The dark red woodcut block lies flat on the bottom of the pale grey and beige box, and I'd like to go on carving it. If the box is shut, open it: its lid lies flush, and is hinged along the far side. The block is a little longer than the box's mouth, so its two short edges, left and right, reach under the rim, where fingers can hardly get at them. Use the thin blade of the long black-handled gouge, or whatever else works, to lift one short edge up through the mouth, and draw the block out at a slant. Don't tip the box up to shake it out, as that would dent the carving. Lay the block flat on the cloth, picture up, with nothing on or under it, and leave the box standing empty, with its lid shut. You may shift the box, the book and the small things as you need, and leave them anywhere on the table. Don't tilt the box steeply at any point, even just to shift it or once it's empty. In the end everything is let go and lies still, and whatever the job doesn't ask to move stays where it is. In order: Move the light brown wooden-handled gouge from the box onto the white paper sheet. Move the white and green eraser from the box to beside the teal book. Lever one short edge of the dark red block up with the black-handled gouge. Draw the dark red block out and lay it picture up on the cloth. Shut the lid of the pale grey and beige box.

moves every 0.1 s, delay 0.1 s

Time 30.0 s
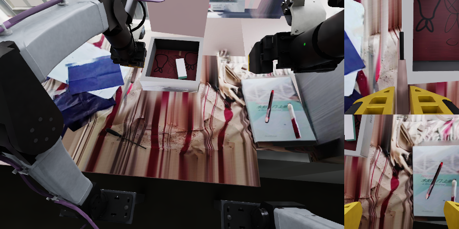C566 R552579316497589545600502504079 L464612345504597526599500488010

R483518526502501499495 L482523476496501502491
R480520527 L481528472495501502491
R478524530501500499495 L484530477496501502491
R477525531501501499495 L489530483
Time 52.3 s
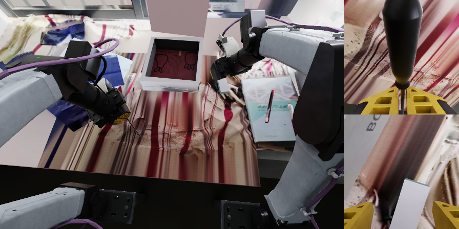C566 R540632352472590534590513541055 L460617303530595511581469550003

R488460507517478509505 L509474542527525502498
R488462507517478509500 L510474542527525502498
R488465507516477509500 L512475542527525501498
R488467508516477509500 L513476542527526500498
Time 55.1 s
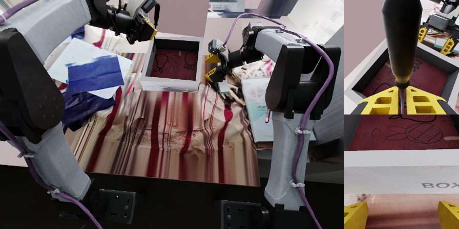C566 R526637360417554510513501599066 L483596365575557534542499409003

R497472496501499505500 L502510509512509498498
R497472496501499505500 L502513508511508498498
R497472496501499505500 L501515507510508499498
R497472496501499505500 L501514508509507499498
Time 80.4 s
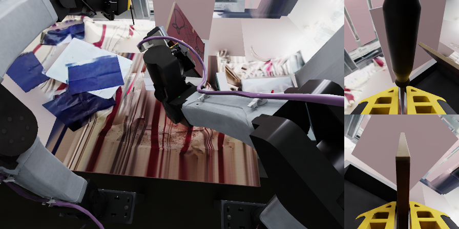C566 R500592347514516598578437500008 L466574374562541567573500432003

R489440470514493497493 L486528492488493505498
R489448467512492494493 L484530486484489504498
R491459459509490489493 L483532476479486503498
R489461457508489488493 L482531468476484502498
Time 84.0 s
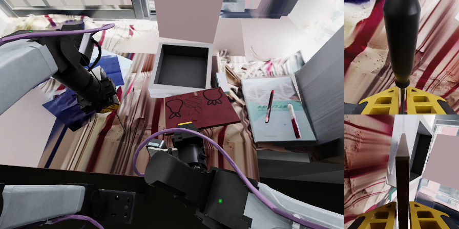C566 R504609290492549587484413548008 L451616307517599502589484543003

R486525490488495508493 L498523447478487505498
R486525490488495508493 L498526450479488505498
R486525490488495508493 L498522455481490505498
R486525490488495508493 L498523466486494504498
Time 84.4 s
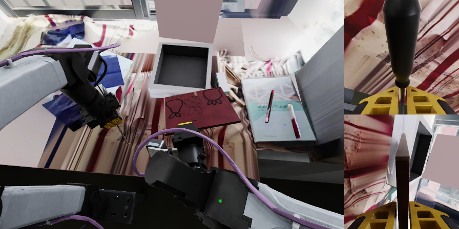C566 R504609290492549587485413548008 L451623297516598489583492554003

R486525490487495508493 L497523475490496504498
R486525490487495507493 L497525476490498504498
R486525490487495507493 L497524477490498504498
R485525490488495508493 L497519478490498503498
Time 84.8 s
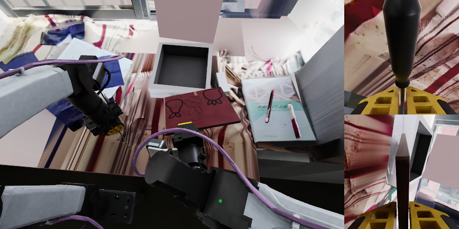C566 R504609290492549587485413548008 L451628294516598488582493557003

R485524490488495508493 L497518477490499503498
R485524490488495508493 L497516477490499503498
R486525490487495507493 L497516476489499503498
R486525490487495507493 L497516475489499504498
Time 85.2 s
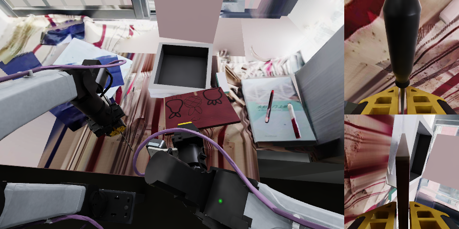C566 R504609290492549587485413548008 L451632295516598489582493557003

R486525490487495507493 L497516475489499504498
R485524490488495508493 L497515475489499503498
R485524490488495508493 L496512475489499503498
R485524490488495508493 L496510475489499503498
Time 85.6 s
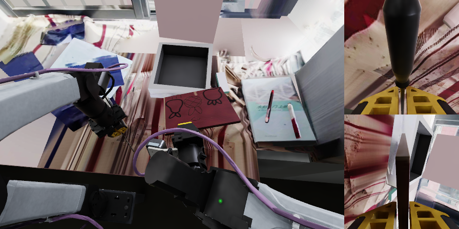C566 R504609290492549587485413548008 L451635295516598489582493557003

R486525490487495508493 L496508474488499504498
R486525490487495507493 L496507473488499504498
R486525490487495507493 L496507473488499504498
R485525490488495508493 L496507473488499504498
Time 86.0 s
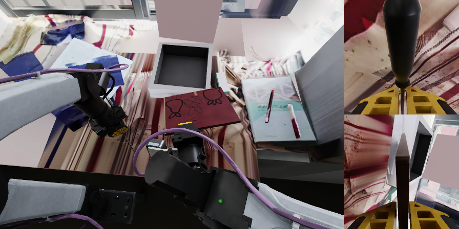C566 R504609290492549587485413548008 L451635296516598490582492557003

R485524490488495508493 L496507473488499504498
R485525490488495508493 L496507473488499504498
R486525490487495507493 L496507473488499504498
R486525490487495507493 L496507472488499504498
R486525490487495507493 L496505475489499503498
R485525490488495508493 L497502480491499502498
R485524490488495508493 L497500483492499502498
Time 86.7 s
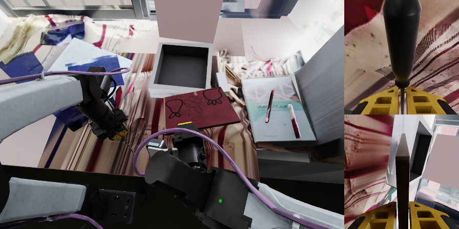C566 R504609290492549587485413548008 L452637293516598486581495558003

R485525490488495508493 L497500483492500502498
R486525490487495507493 L496500483492500502498
R486525490487495507493 L496500483492500502498
R486525489487495507493 L497500483492500502498
R485525490488495508493 L497500484493500502498
R485524490488495508493 L497500484493500502498
R485524490488495508493 L497500484493500502498
R486525490487495507493 L496500484493500502498
R486525490487495507493 L497500484493500502498
R486525490487495507493 L497500485493500502498
R485524490488495508493 L497500487494500502498
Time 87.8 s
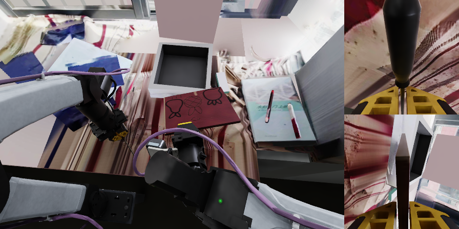C566 R504609290492549587485413548008 L452637292516598485581496558003

R485524490488495508493 L497500487494500502498
R485524490488495508493 L497500488494500502498
R486525490487495507493 L497500488494500502498
R486525490487495507493 L497500488495500502498
R486525489487495507493 L497500489495500502498
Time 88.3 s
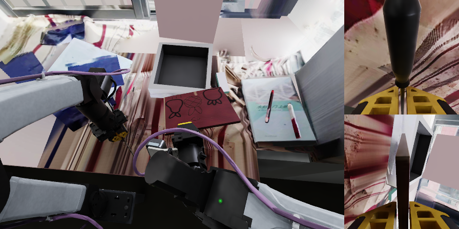C566 R504609290492549587485413548008 L452637291516597484581496558003

R485525490488495508493 L497499489495500502498
R485524490488495508493 L497499489495500502498
R485524490488495508493 L497499489495500502498
R486525490487495507493 L497500489495500502498
R486525489487495507493 L497500489495500502498
R486525489487495507493 L497500491496500502498
R485524490488495508493 L498500492496500502498
R485524490488495508493 L498500492497500502498
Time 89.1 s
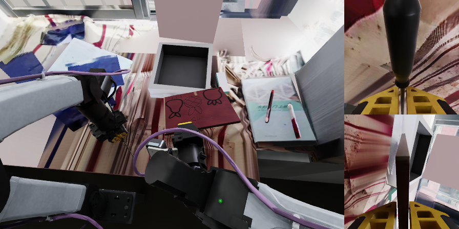C566 R504609290492549587485413548008 L451637291515597483581498558003

R485524490488495508493 L498500492497500501498
R486525490487495507493 L498500492497500501498
R486525489487495507493 L498500493497500501498
R500500500500500500493 L500500500500500500498
R500500500
hold
R498502499
R498502499
R494507497496499504493 L499500498499500500498
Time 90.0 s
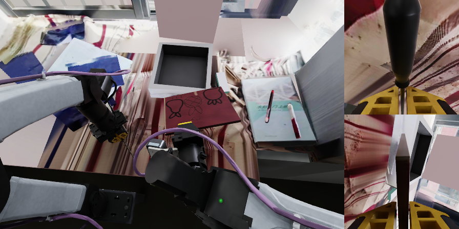C566 R504609290492549587483414547008 L451637290515597482581498558003

R491511495494499506493 L499500496
R489514494493498507493 L498499494498500501498
R488516493492498508493 L498499493
R487518493491498508493 L498499493497500501498
R485520492490497509493 L498499493497500501498
R484522491489497510493 L498499493497500501498
R482524490488496511493 L498499494
R482526489487496511493 L498499494
R482526489487496511493 L498499495
R482526489487496511493 L498499496
R483526489487496511493 L498499496
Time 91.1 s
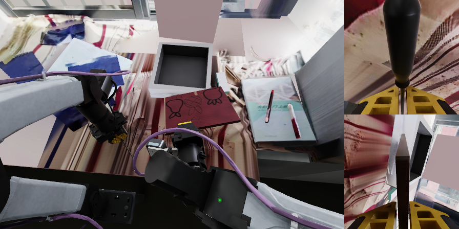C566 R504609290492549587484413547008 L451637290515597481581499558003

R483525489487496510493 L499500497
R483525489487496510493 L499500498
R483525489487496510493
R483525488487496510493
R483525488487496510493
R483525489487496510493
R483525489487496511493
R483525489487495511493
R483525488487495510493
R483525488487495510493
R500500500500500500493
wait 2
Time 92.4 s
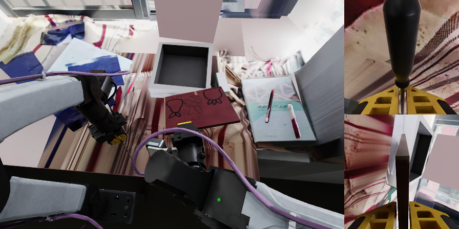C566 R504609290492549587484413547008 L451637289514597480581500558003

R497501499
R497501499
R494506497497499505493
R491510495495498507493
R489513494493498508493
R488515493492498509493
R487516492491498509493
R485518491490497510493
R483520490489497511493
R482522489488496512493
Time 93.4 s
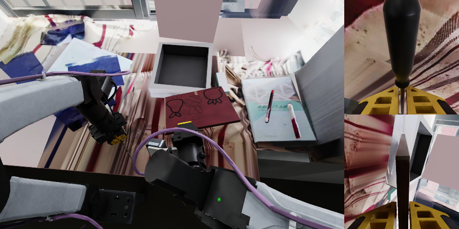C566 R504609290493549587483413547008 L451637289514597480581500558003

R481524488487496512493
R481524488487495512493
R482525488487495511493
R482525488486495511493
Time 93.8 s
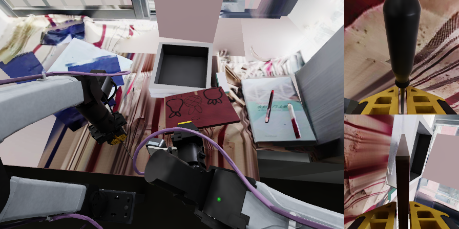C566 R504609290493549587485413547008 L451637289514597480581500558003

R482525488486495511493
R482525488487495511493
R482525488487495511493
R482525488486495510493
R482525488486495510493
R482525488487495510493
R482524488487495511493
R482524488487495510493
R482525488487495510493
R482525488487495510493
R500500500500500500493
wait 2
R497501500
R498501500
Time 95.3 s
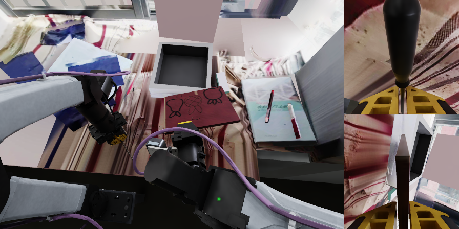C566 R504609290493549587484413547008 L451637289514597480581500558003

R499500500500500501493
R500500500
hold
hold
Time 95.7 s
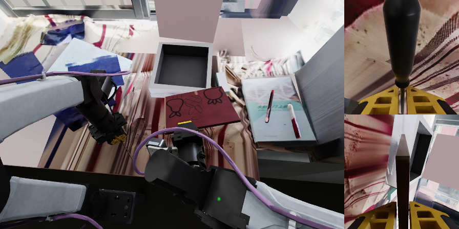C566 R504609290493549587484413547008 L451637289514597480581500558003

hold
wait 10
R498499493 L500503500
R495498487 L500505500
R492497483 L500508500
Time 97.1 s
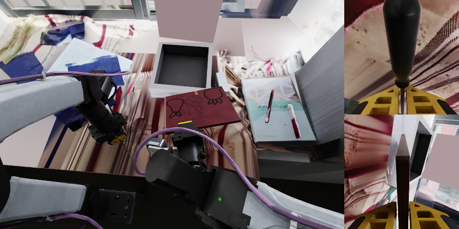C566 R504609290493549587484413547008 L451637288514597479581500558003

R490496482 L500510503
R484492488501500503493 L500511505
R481489494502502506493 L501512506
R479489499501502509493 L501512507
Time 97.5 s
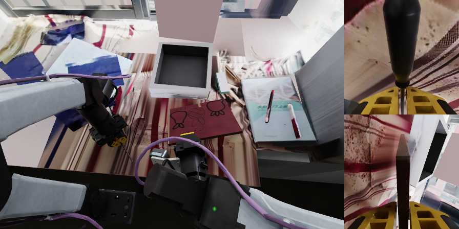C566 R506615284496556583481418554008 L451639287514596477581502558003

R474488501501502512493 L501512507
R472490501500501512493 L500509508503500500514
R471494501498500511493 L500506508503500500513
R473493500499498509493 L500504508503500500525
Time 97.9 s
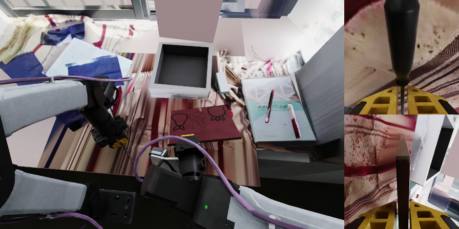C566 R505617284499558582489419557008 L451641287514596477581502558010

R475492499499496507493 L501504507502500500515
R476492498500494505493 L501504507502500500508
R476491498500494504493 L500504507
R476491499500493504493 L500503507
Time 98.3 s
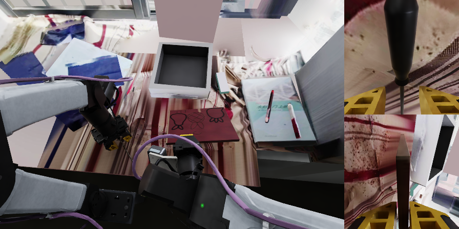C566 R505618284499558581494419558008 L451642287514596477581502558029

R477491499500493503493 L500503507
R477491499500493503493 L499491508
R476491498500493503493 L497480509
R476491498500493503493 L495468509503501500506
R476491499500493503493 L494460512504501500506
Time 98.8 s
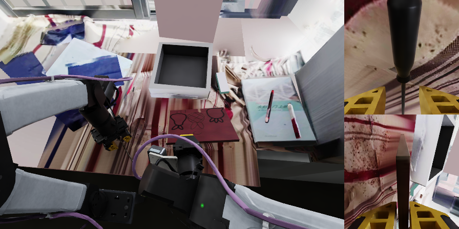C566 R505618284499558581494419558008 L451640287514596476581503559030

R477491499500493503493 L495467510504501499500
R476491498500493503493 L495471506502502499500
R476491498500493503493 L496475502
R476491499500493503493 L496474505502503500500
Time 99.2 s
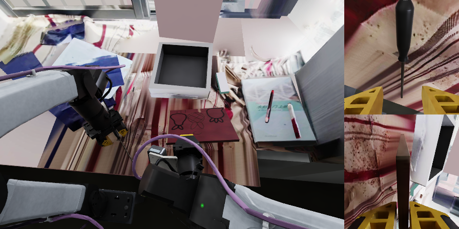C566 R505618284499558581494419558008 L449632288515596477580502560034

R477491499500493503493 L497474507503503500500
R476491498500493503493 L497480507503503500500
R476491498500493503493 L497482506503503499506
R476491498500493503493 L497483506504503499506
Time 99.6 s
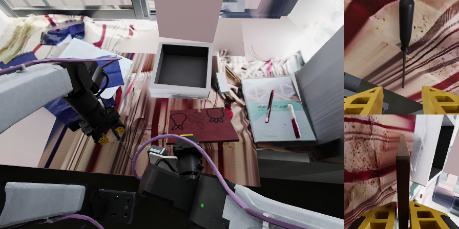C566 R505618284499558581494419558008 L449628289514596476580503560035

R477491499500493503493 L497482507504503499500
R477491499500493503493 L497481508505503499500
R479491499500494503493 L498481509505503500500
R480492499500494503493 L498484508505502500500
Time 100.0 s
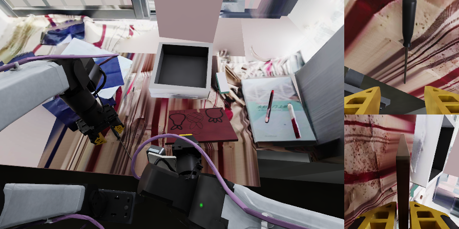C566 R504618284498558581494419558008 L448625288515596476580503560039

R481492499500494503493 L499487508505502500500
R481492499501495503493 L499489507504502499500
R482492499501495503493 L499490508504502499500
R482492499501495503493 L499490508505502499500
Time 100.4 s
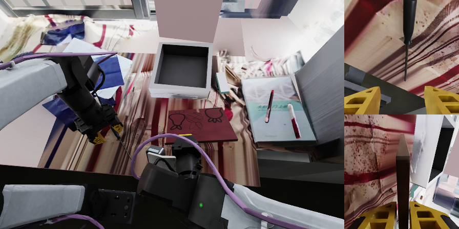C566 R504618284498558581495419558008 L448624288514596476580503560039

R482492499501495502493 L499491509505503499500
R482492499501495502493 L499491509505503499500
R482491499501495502493 L499491509505502500500
R483492499501495502493 L499491509505502500500
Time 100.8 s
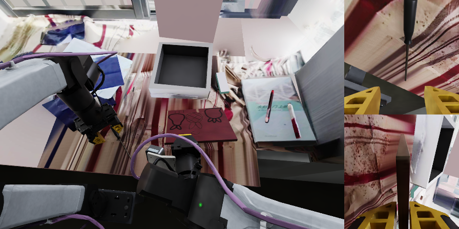C566 R503618284498559581495419558008 L448624288514596476580503560039

R483492499501495502493 L499491509505502500500
R483492499501495502493 L499491509505502499500
R483492499501495502493 L499491509505502499500
R483492499501495502493 L499491508505502499500
R485492499501495502493 L500491509505502499500
R489493500501496502493 L500491509505502499500
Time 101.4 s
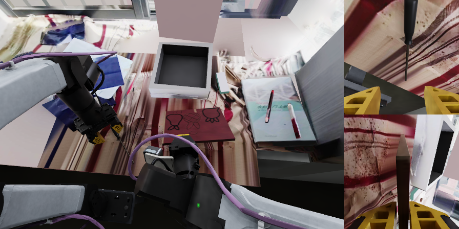C566 R501617283496559581493419559008 L448624288514596476580503560039

R493493502502498502493 L500491509505502499500
R495493502 L500491509505502499500
R496493502 L500491509505502499500
R497494502 L500492507504502500500
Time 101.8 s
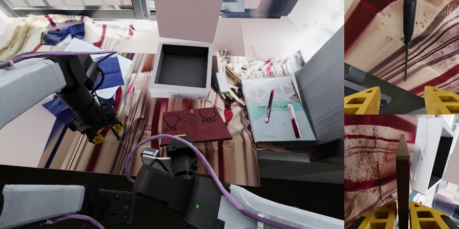C566 R500617283494560580492420559008 L448623289514596477581502559039

R497494502 L500494504503502500500
R497494502 L500497501
R497494502
R497494502
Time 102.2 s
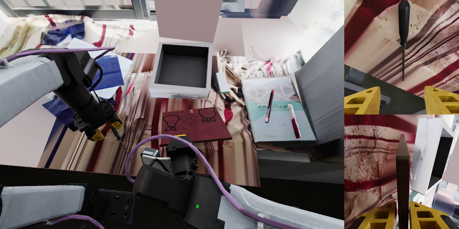C566 R500617283493560580492420559008 L448621290514597479581501559039

R497494502
R498494502
R498494502
R498494502
R498494502
R498497502
R498500502
R499503502
R500506503
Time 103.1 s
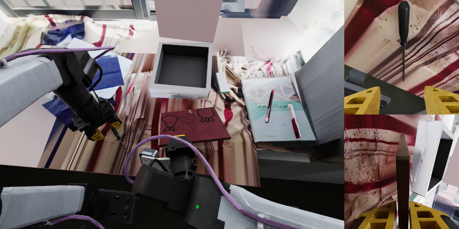C566 R498617283492560580492420559008 L447621290514597479581501558039

R502508503502502501493
R504511502502502500493
R506510502502502499493
R508509501502502498493
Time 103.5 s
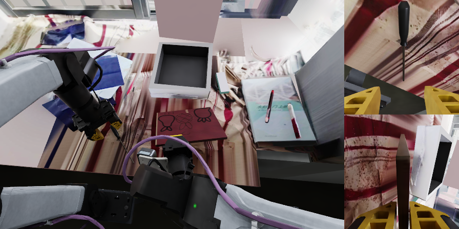C566 R497618283490559580494419559008 L447621290514597479581501558039

R509507502499502498526
R509507504497502497526
R509516498494502497531
R510524492492503497513
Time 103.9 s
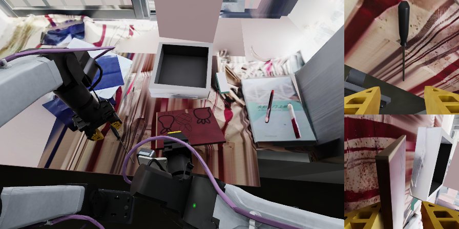C566 R496619283489560579493420560038 L447621290514597479581501558039

R511531488491503497512
R512534486491504498506
R513535485491504498500
R513535486491504498500
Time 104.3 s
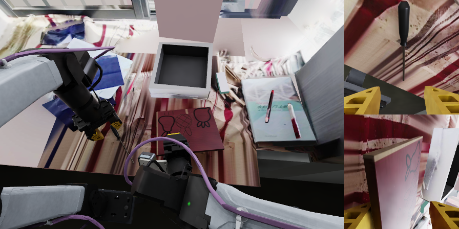C566 R497627280491567574491426566049 L447621290514597479581501558039

R512530488493504499500
R511525490494504500500
R510519488493504500500
R509514486491504500500
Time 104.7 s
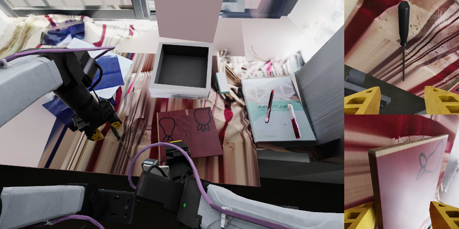C566 R498633277492572569489430571049 L447621290514597479581501558039

R510508482488504499500
R513504479485504497500
R512487482487504497500
R512471487490504498500
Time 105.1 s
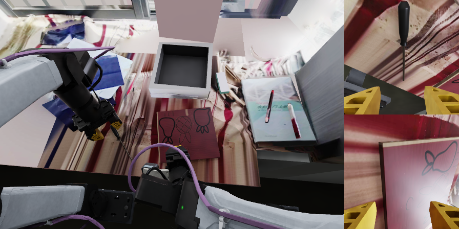C566 R497635273492578562490438578049 L447621290514597479581501558039

R514462497493504501500
R520463505494504501500
R528475517496505504500
R532483528497505507500
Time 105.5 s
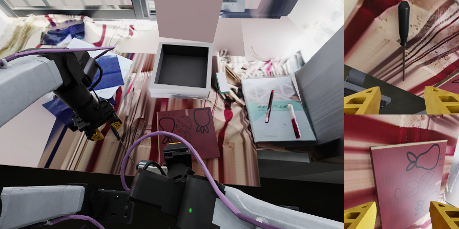C566 R497623273487581558495441581049 L447621290514597479581501558039

R530490529497503509500
R526495530498501511506
R519496531499499514506
R514496530500498515500
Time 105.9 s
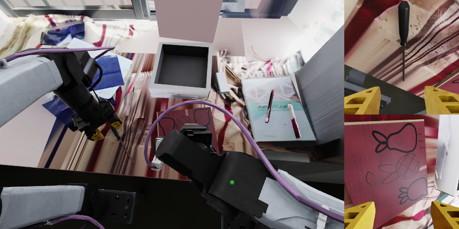C566 R507617284484580558507443582053 L447621290514597479581501558039

R511493532501497517500
R509491533501497519500
R508490533501497519500
R507488533502497520506
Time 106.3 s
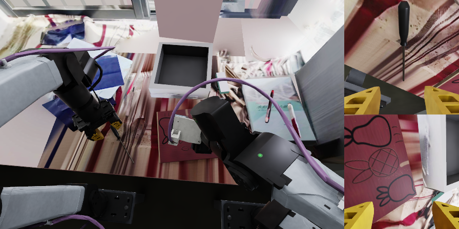C566 R515614297474576559521445581055 L447621290514597479581501558039

R505488534502496521506
R505488534502497521500
R504485537503497522500
R503478540505497523500
